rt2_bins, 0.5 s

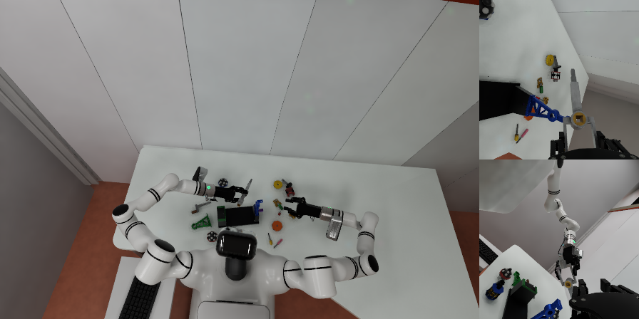R 303 -190 298, 19 98 -4, 69 -10 72, 30. L 349 6 243, 10 -89 -44, 33 -39 86, 52. Camera -161 6 1423, 51 2 -86, 8 -100 3

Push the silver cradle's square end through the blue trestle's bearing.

0 128 128 128 128 128 128 131 105 89 157 91 161 115 209
